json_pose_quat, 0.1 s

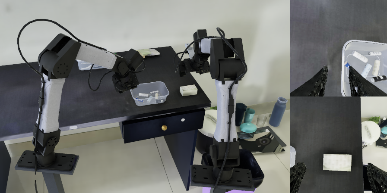R 503 -204 115, 50 19 -84, 35 -94 -1, 94. L 394 76 83, 58 2 -81, 35 -91 23, 36. Camera -644 -117 819, 80 9 -60, 11 -99 0
{"right": {"position": [0.503, -0.204, 0.115], "rotation": [0.054, -0.945, -0.167, -0.275], "gripper": 0.094}, "left": {"position": [0.394, 0.076, 0.083], "rotation": [0.057, 0.929, 0.208, 0.300], "gripper": 0.036}}

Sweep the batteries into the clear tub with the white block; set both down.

{"right": {"position": [0.502, -0.205, 0.110], "rotation": [0.053, -0.947, -0.167, -0.267]}, "left": {"position": [0.397, 0.076, 0.108], "rotation": [0.070, 0.927, 0.202, 0.307]}}
